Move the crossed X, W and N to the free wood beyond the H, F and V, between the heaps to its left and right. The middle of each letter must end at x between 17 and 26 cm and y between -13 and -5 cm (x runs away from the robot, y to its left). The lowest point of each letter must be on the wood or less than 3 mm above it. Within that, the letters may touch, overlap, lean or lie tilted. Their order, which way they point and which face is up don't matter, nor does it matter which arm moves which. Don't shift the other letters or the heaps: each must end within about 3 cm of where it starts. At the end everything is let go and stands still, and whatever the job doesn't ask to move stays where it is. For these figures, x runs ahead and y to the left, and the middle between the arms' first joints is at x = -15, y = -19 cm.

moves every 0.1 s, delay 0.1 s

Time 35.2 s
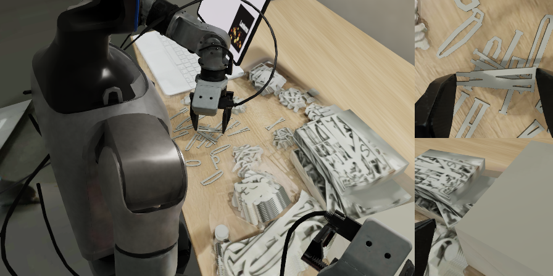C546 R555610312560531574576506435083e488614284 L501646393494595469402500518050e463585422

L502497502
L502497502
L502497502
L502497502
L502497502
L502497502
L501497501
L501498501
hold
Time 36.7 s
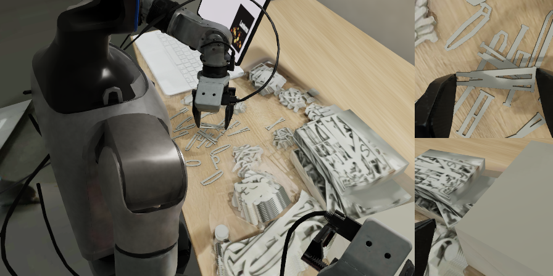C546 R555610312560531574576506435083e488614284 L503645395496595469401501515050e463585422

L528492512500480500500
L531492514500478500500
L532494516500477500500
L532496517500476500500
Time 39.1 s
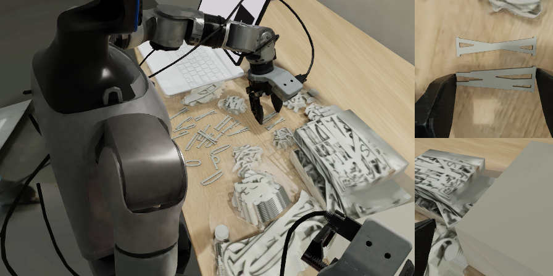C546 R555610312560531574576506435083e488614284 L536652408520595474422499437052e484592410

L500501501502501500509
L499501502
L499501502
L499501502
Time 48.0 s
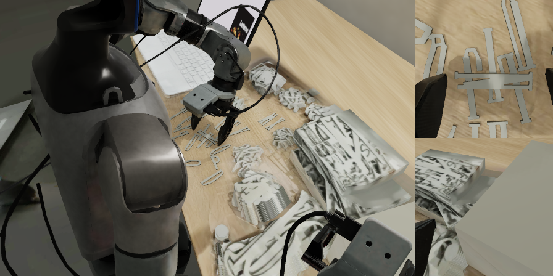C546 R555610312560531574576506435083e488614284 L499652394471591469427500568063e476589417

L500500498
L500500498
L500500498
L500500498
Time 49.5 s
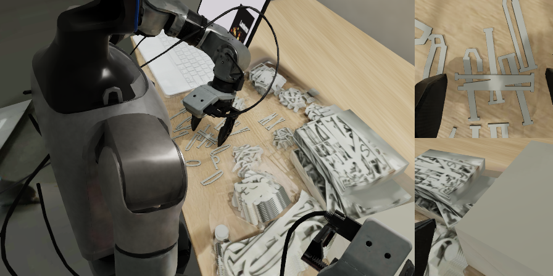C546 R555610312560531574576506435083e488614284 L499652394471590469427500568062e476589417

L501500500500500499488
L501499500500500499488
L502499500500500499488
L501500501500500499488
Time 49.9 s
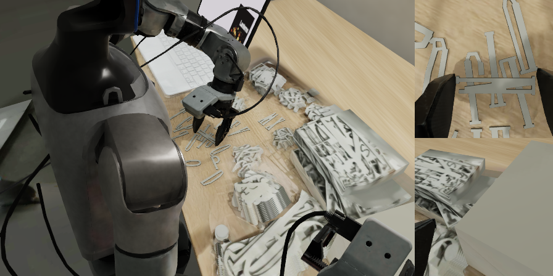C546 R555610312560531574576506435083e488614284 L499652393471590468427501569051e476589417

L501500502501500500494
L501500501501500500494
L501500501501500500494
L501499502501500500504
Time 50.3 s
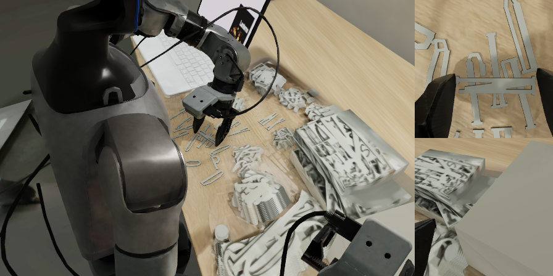C546 R555610312560531574576506435083e488614284 L499652393471590468427501569051e476589417

L501500502
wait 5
L501495502
L502491502
L504486503500495499500
L506483505500492499500
L510483506501487499500
L513484506500484499500
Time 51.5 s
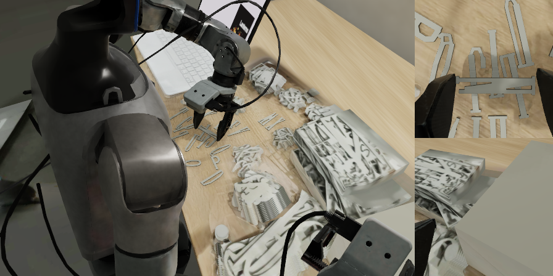C546 R555610312560531574576506435083e488614284 L500648394473590466423501564051e475587418

L516485508500480499500
L518485510500478499500
L520486511501477499500
L521488512501477499500
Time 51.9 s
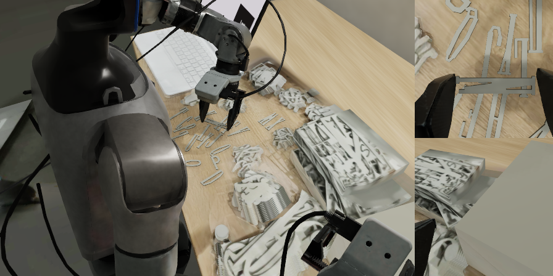C546 R555610312560531574576506435083e488614284 L505644396482590461410501544051e473584419

L521490513501477499500
L522491514500477499500
L523492515501476499500
L524493515501476499500
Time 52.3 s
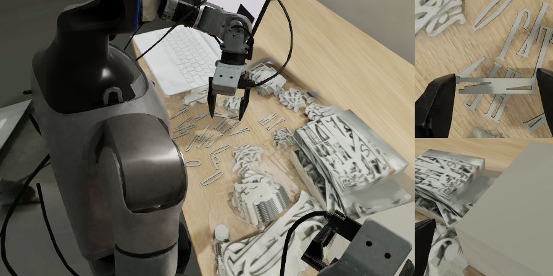C546 R555610312560531574576506435083e488614284 L511642399491590458402499519051e472583419

L524494513501476498500
L524495514500476498500
L524496514501476498500
L524497515501476499500
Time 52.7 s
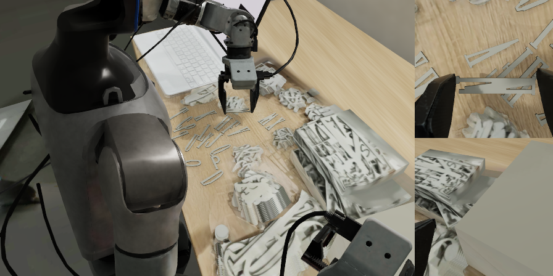C546 R555610312560531574576506435083e488614284 L518642403503590457400499491051e473583419

L523499514501477499500
L523500515501477498500
L522502515501477498500
L520505514501477499500
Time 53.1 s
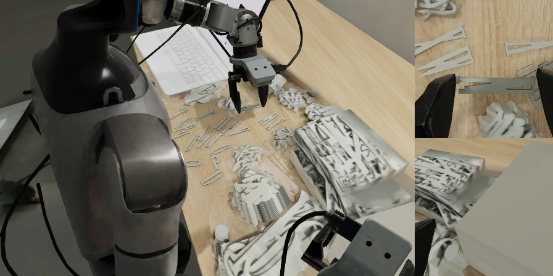C546 R555610312560531574576506435083e488614284 L525644407515591460407500464051e475584418

L517506513501479499500
L514506512501481499500
L511506510501487499500
L509506508501492499500
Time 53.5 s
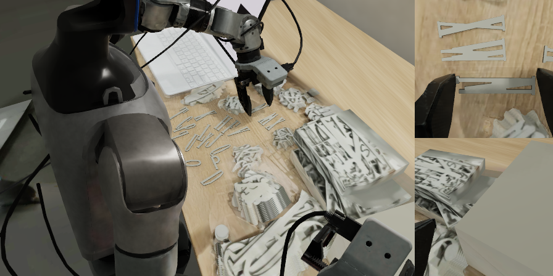C546 R555610312560531574576506435083e488614284 L530648410523591465417499443051e478587416

L508505507501495498500
L507503507501496498500
L506500505
L505499504
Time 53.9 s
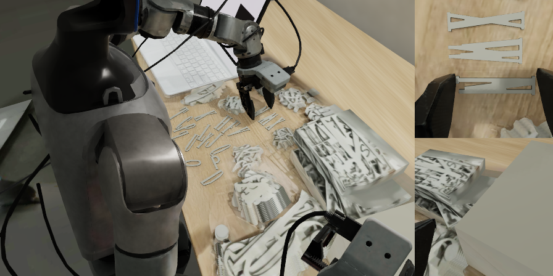C546 R555610312560531574576506435083e488614284 L532651411525591467421499438051e479589415

L504501504
L504502503
L504500504
L502501503
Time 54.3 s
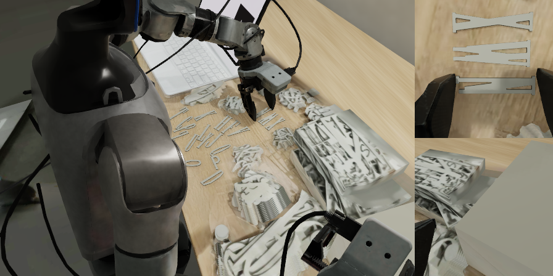C546 R555610312560531574576506435083e488614284 L533652411527590467422500438051e480590414

L500500503501500500514
L500500503501500500513
L499501502501501501508
L498501502
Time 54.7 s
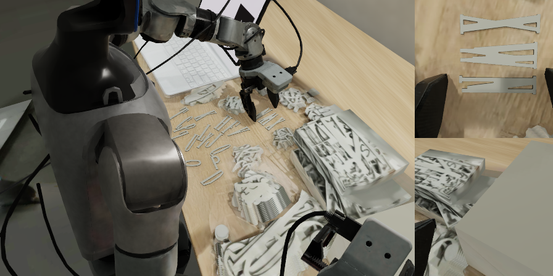C546 R555610312560531574576506435083e488614284 L534652411528590467422501437063e480590414

L498501502
L498500501
L498500502
L498501502
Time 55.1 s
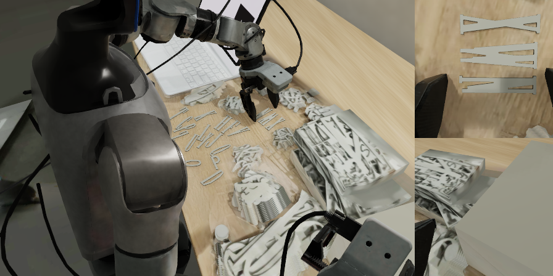C546 R555610312560531574576506435083e488614284 L534652411528590467422501437063e480590414

L498500503
L498500503
L498500502
L498501503
L498500503
L498500503
L499500502
L499500503
L499500503
L498495502
L498489502
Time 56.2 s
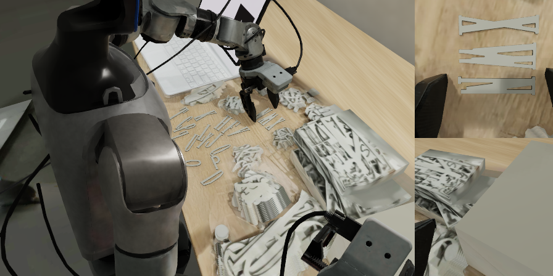C546 R555610312560531574576506435083e488614284 L534652411527590467422501437063e480590414

L499475498
L502462496
L502457490
L501458486
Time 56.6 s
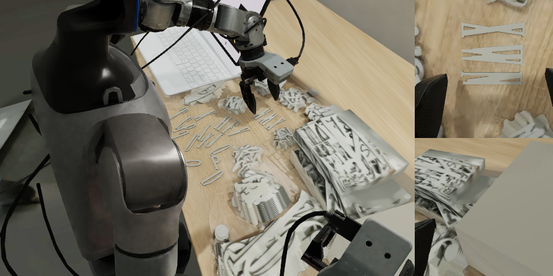C546 R555610312560531574576506435083e488614284 L533644410527591468422501438063e478585416

L501467490
L501475495
L502484500
L502489501
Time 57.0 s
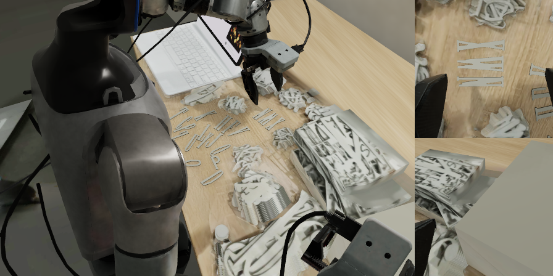C546 R555610312560531574576506435083e488614284 L533635407525591467422500438063e477579417

L503492502
L504492502
L504492503
L504492503
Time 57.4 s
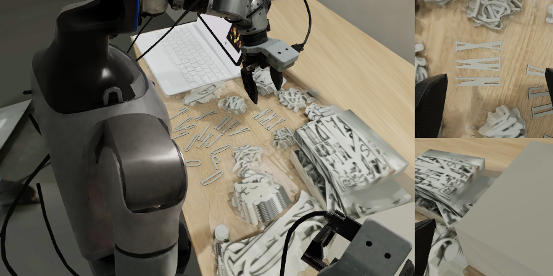C546 R555610312560531574576506435083e488614284 L533634406525591467421499438063e477579418

L504492502
L504492503
L504492503
L504492503
L504492503
L504492503
L504492502
L504492503
L504492503
L504492503
L504493503
L504492503
L504492503
L504492503
L504492503
L504492503
L504492503
L504492503
L504492503
L504492503
L504492503
L504492503
L504492503
L504492503
L504492503
L503495503
L502497502
L501498502
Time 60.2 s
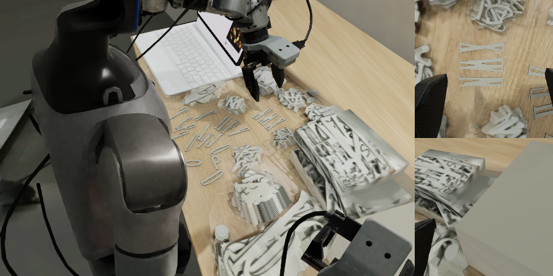C546 R555610312560531574576506435083e488614284 L533633407526591467422500438063e477578418

L501499501
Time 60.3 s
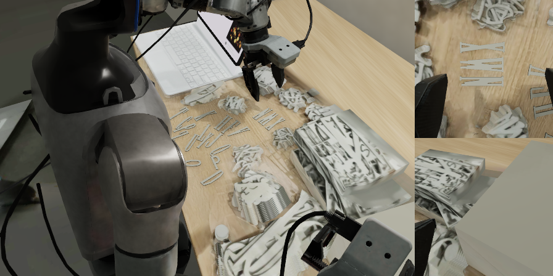C546 R555610312560531574576506435083e488614284 L533633407526591467422500438063e477578418

done
